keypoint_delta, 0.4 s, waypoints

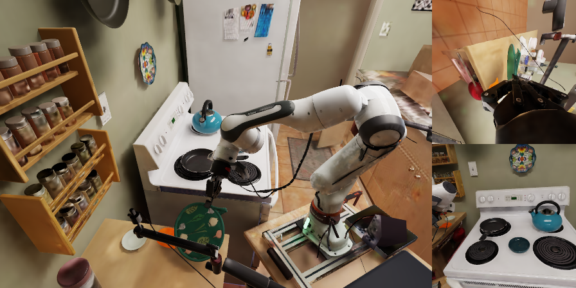R -27 681 582, -34 58 -74, -24 -81 -53, 2. Camera 847, 0 58 82, 100 0 0

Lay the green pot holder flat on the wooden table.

R477521434513497492517504496
